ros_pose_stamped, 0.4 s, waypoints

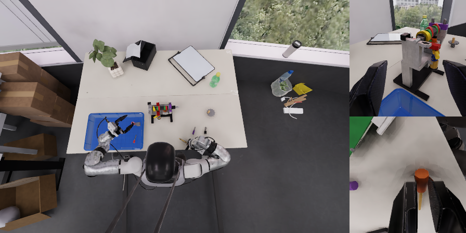R 156 -146 13, 12 21 -97, -86 51 0, 12. L 256 215 197, 68 -73 -5, -73 -68 0, 59. Camera 19 -43 1053, 30 0 -95, 3 -100 1
right_pose: {position: {x: 0.1560, y: -0.1464, z: 0.0130}, orientation: {x: -0.490, y: 0.863, z: 0.061, w: 0.107}}
right_gripper: {position: 0.0124}
left_pose: {position: {x: 0.2562, y: 0.2154, z: 0.1972}, orientation: {x: 0.666, y: -0.290, z: 0.631, w: 0.273}}
left_gripper: {position: 0.0595}

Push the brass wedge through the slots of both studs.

right_pose: {position: {x: 0.1548, y: -0.1451, z: 0.0414}, orientation: {x: -0.491, y: 0.862, z: 0.064, w: 0.105}}
right_gripper: {position: 0.0000}
left_pose: {position: {x: 0.2563, y: 0.2154, z: 0.1972}, orientation: {x: 0.665, y: -0.290, z: 0.631, w: 0.272}}
left_gripper: {position: 0.0601}
